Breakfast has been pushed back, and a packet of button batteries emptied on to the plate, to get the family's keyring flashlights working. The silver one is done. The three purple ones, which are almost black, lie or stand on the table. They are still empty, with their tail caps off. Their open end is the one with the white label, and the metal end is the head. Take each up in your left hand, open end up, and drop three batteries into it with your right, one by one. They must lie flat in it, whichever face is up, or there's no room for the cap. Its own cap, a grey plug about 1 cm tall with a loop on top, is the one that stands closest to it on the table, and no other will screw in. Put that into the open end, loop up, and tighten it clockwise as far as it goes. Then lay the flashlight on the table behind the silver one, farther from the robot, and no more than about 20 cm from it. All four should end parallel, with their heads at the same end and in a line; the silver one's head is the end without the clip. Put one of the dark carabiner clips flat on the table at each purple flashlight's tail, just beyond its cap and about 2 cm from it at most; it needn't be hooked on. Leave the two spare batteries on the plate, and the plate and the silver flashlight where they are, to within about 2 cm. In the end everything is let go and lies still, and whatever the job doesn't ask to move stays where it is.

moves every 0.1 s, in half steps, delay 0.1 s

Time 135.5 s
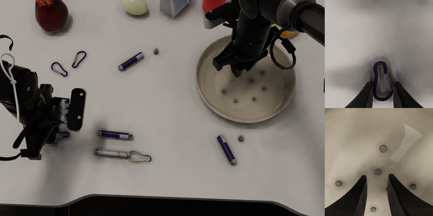C566 R539675354500600498586501551021 L443678320499600498497498400020

L584446499496510502490
L588466499498510502490
L584484497498508502490
L584494497498506502490
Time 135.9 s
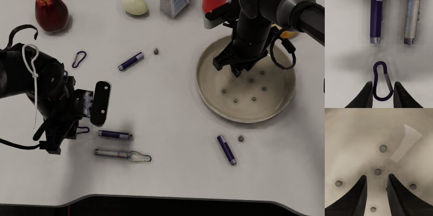C566 R539675354500600498586501551021 L458672320499600498491498400020

L584496497498506502490
L584496497
L584496499
L578496498
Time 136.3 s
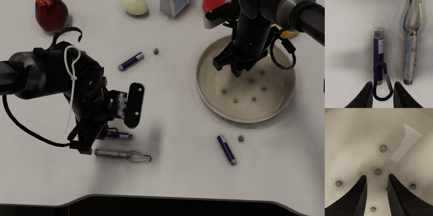C566 R539675354500600498586501551021 L471673320499600497488497401020

L568496498502500502490
L548496499
L538500500
L534502500
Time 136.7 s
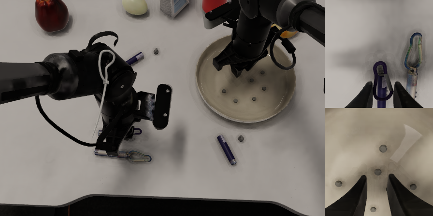C566 R539675354500600498586501551021 L481673320499600498488498401020

L532502500
L528502500
L522500501
L516498501
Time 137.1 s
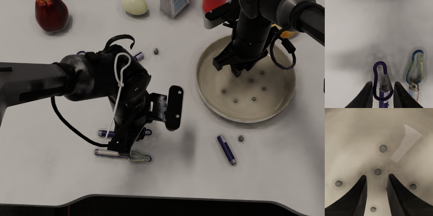C566 R539675354500600498586501551021 L485674319499600498488498401020

L514500499
L514502499
L514506501
L514504501
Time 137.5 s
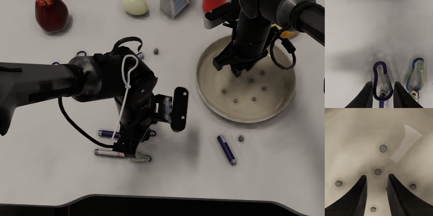C566 R539675354500600498586501551021 L487676319498600498488498401020

L510500503
L508496504
L506494504
L506494504
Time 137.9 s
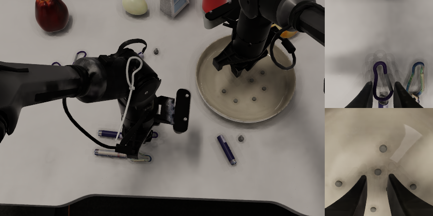C566 R539675354500600498586501551021 L488676319498600498488497401020

L506494504
L504496504
L502498502
hold
hold
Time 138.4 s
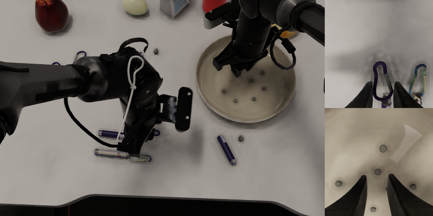C566 R539675354500600498586501551021 L488676320498600499488499401020

hold
hold
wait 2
L500516498
L502532498
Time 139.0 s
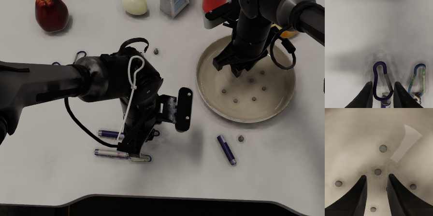C566 R539675354500600498586501551021 L488676319497600498488498401020

L502538498
L502536498
L500522500
L500512500
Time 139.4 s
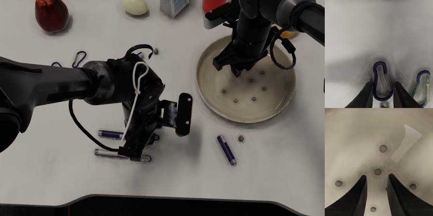C566 R539675354500600498586501551021 L488681319497600497488497401020

L500510500502500498514
L498510498502500498510
L498508498500500498508
L498508500
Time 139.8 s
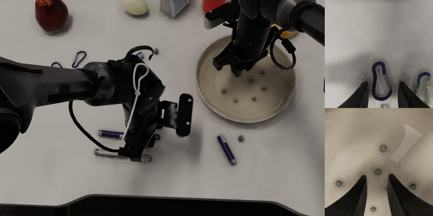C566 R539675354500600498586501551021 L488681319497600498488498401029

L498508500
L496508500
L500484500
L504462500
L516450495500484500500
L532440494500468498500
L538452494498456496500
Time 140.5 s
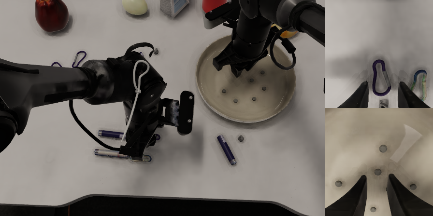C566 R539675354500600498586501551021 L490676319497600498494498400029

L538466494496450496500
L536478492494448498500
L536486490494448498500
L533494488494448500500
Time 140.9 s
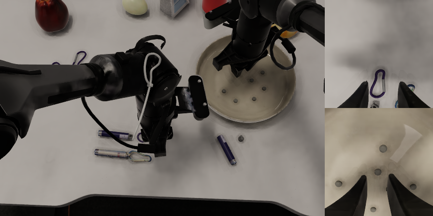C566 R539675354500600498586501551021 L496672318498600497521497402029

L533498486494448500500
L535498488492448500500
L535498488492448498500
L535496488492448498500
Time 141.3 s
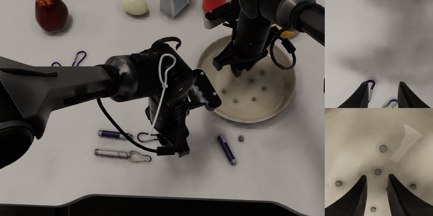C566 R539675354500600498586501551021 L501673317499600494547495412029

L533496488492448500500
L535496488492448500500
L536496490492448500500
L536496490492448500500
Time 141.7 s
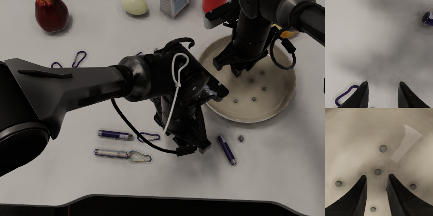C566 R539675354500600498586501551021 L507673316500600491570494429029

L533496488492448500500
L533496488492450502500
L535496488492450502500
L535496488492450502500
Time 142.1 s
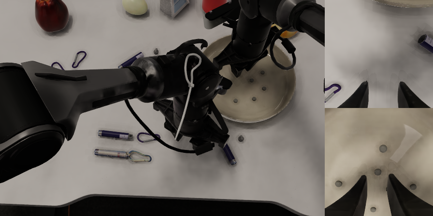C566 R539675354500600498586501551021 L511674314501599489585494448029

L535496488492448502500
L533496488492448502500
L533494488490448503500
L535494488490450503500
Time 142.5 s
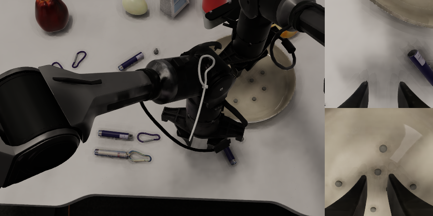C566 R539675354500600498586501551021 L517674313502599487597495478029

L535494488490450503500
L535496488490450503500
L533496488490450503500
L524494491492464500500
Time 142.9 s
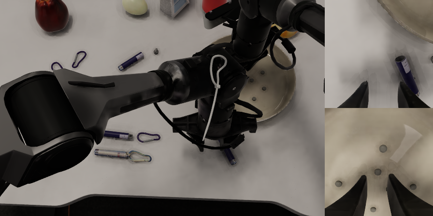C566 R539675354500600498586501551021 L522675312504599485600496502029

L522494493494468502500
L522494493494470502500
L524494493492468502500
L516494493494478500500
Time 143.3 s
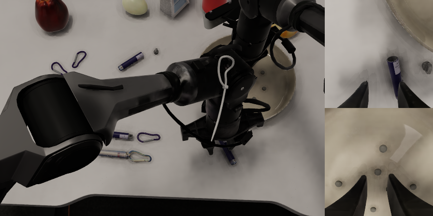C566 R539675354500600498586501551021 L526675311505598483597499523029

L514494493494480500500
L516492491494480500500
L520492491494476500500
L518492491494476500500
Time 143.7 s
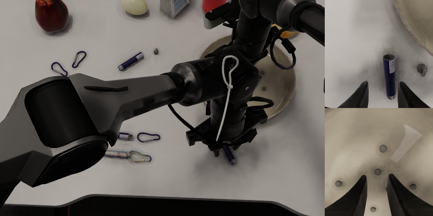C566 R539675354500600498586501551021 L528675311506598482594500534029

L514494493494484500500
L508494496496492500500
L504494496
L502492496
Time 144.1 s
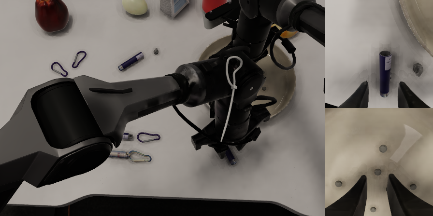C566 R539675354500600498586501551021 L529675310507598482592501540029

L502492496
L502492496
L502492496
L502494498
L502494500
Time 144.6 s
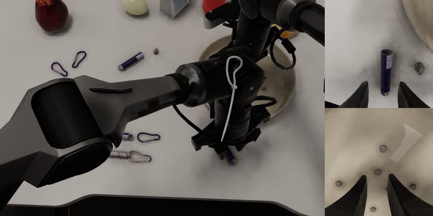C566 R539675354500600498586501551021 L529675310507598481592502540029

L502494500
L502496502
L502496502
hold
hold
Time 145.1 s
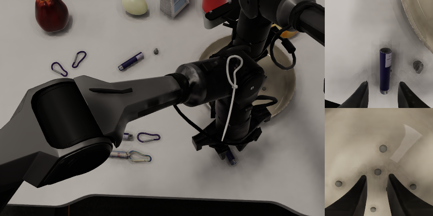C566 R539675354500600498586501551021 L530675310507598481592501540029

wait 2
R500512500 L504506496500498502500
R500524502 L508512494498498504500
R502534502 L506528494
R502540500498498500500 L500548494
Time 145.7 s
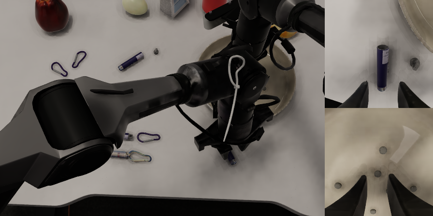C566 R539677355500600498586501551021 L531675309507598481591501541029

R502536496 L494554496
R502530494 L496550498
R502520494 L498538500
R502514496 L498526500
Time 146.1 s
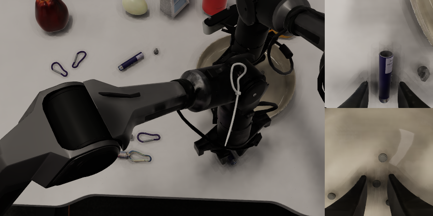C566 R539680355500600498585501552021 L530680309505598480591504541029

R502514496500500500479 L498520500500502500471
R502514494500500500479 L496518500500502500471
R502514492498500498491 L496518500500502500484
R500514492498500498494 L496518500500500500489
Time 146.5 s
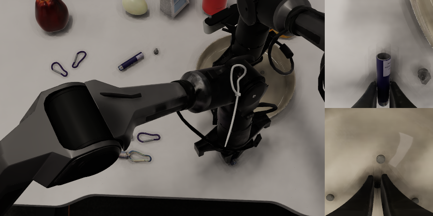C566 R539680355500600499585501552007 L531680309506598480591503541012

R500514492498500498494 L496518500500500500489
R502514492498500498494 L496516500500500502489
R504512494 L496492500502500500490
R504512494 L498468500502500498490
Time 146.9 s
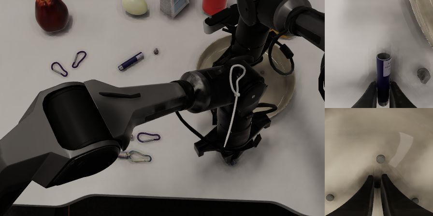C566 R539680355500600499585501552007 L531680309506598480591502541011

R504512494 L496440502507504490490
R502512492 L498414508513508481490
R502512492 L503418510513508481490
R502512494 L505434516521514477490
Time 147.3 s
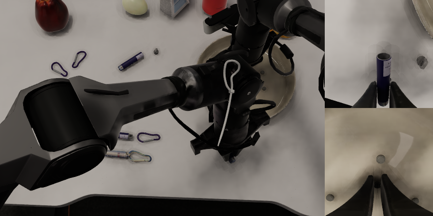C566 R539680355500600499585501552007 L530673308510598482592498539012

R504512494 L501450518525520473490
R504512494 L499460520532526470490
R504512494 L501462524536528470490
R504512494 L501466526538528470490
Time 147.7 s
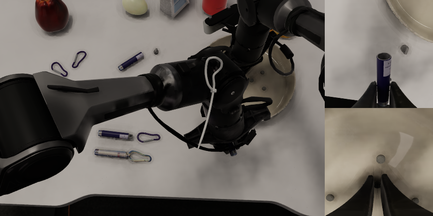C566 R539680355500600499585501552007 L529666310524597493594479527012

R504512494 L501468526539528472490
R502512492 L501470524541528474490
R502512492 L503470524543528474490
R502512494 L503470524543528474490
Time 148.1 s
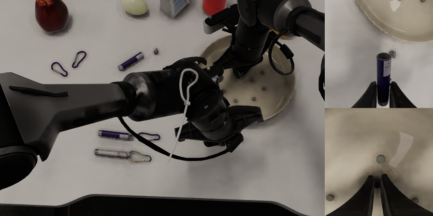C566 R539680355500600499585501552007 L528664313537593507593463507012

R504512494 L505470524543528476490
R504512494 L503470524545528476490
R504512494 L503470524545528478490
R501492490 L503470526547526477490
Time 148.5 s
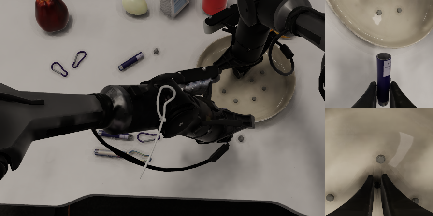C566 R539680355500600499585501552007 L527663315548586517588454488012

R499470488 L503470526547526479490
R497444478 L503470526543522482490
R492420472 L503472524539520484490
R488406471500502500494 L503472522537518486490
